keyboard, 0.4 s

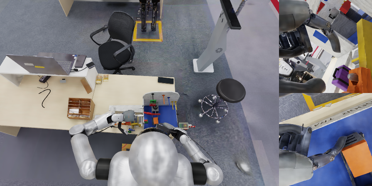R 137 1200 308, -60 73 -34, -16 30 94, 68, tips 51 102 118, 45 188 112, 15 109 55, -1 115 59, -24 114 57. L -84 1182 410, 6 83 55, -100 5 3, 46, tips 44 -115 100, 45 -159 130, 17 -105 64, 1 -110 63, -23 -110 63. Camera 1316, -1 88 47, 100 1 0

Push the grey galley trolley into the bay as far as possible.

R> d1 w20 k3 e2 j2 z12 thumb 1 -3 1 index 0 3 -1 L> z3
